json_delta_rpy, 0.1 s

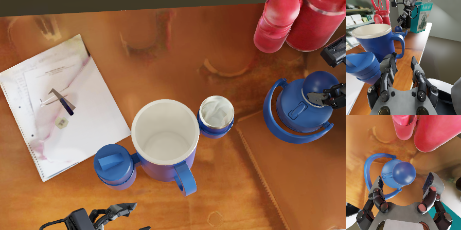R 533 -348 131, 55 30 -78, 49 -87 0, 110. L 277 66 165, 43 -90 -7, -90 -43 0, 36. Camera 203 9 977, 32 -2 -95, -7 -100 0

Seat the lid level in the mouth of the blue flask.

{"right": {"position": {"x": 1.6, "y": 0.8, "z": -13.8}, "rotation": {"roll": 0.1, "pitch": 0.1, "yaw": 0.0}, "grip": 0.92}, "left": {"grip": 0.30}}
